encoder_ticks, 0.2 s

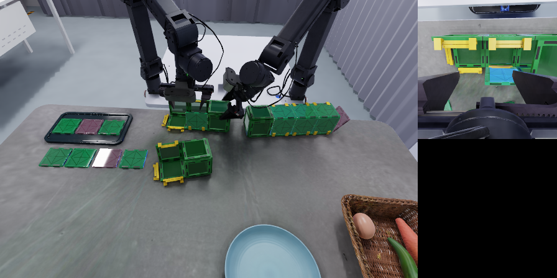R joints 42 93 64 -64 4 45, 200 -130 94, -1 -1 -100, 3 100 -1, 87. L joints -47 87 46 -14 27 37, 185 -11 76, -2 -67 -74, 100 -3 0, 81. Camera 787 -32 560, -69 -3 -73, -5 100 1
2523,3102,2777,1318,2089,2557,87,1510,3040,2567,1885,2358,2471,81

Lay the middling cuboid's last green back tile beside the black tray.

2501,3136,2776,1361,2090,2534,87,1510,3040,2567,1885,2358,2471,50
